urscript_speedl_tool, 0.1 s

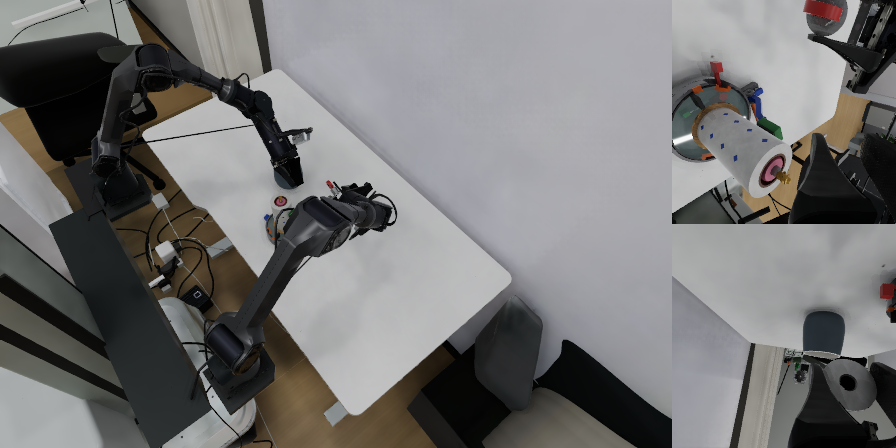R 9 952 719, -41 57 71, -79 17 -59, 37. L -103 886 715, 45 66 -60, 46 -75 -48, 30. Camera 1095, 0 84 55, 100 0 0

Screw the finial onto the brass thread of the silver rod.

speedl(in_tool([0.000, 0.000, 0.000, 0.01, 0.02, -0.02]), a=5) # right
rq_move(255) # right
speedl(in_tool([0.089, 0.030, 0.006, -0.31, -0.09, -1.66]), a=5) # left
rq_move(179) # left
